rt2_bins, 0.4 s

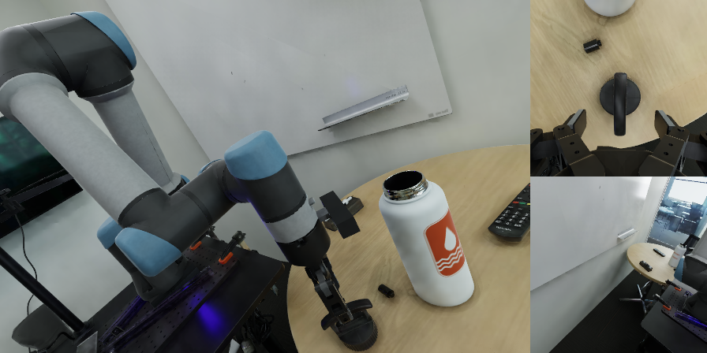R 492 142 100, 0 0 -100, 75 -66 0, 76. Camera 771 -50 455, -79 54 -31, 61 63 -48

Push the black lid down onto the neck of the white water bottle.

0 128 128 116 128 128 129 135
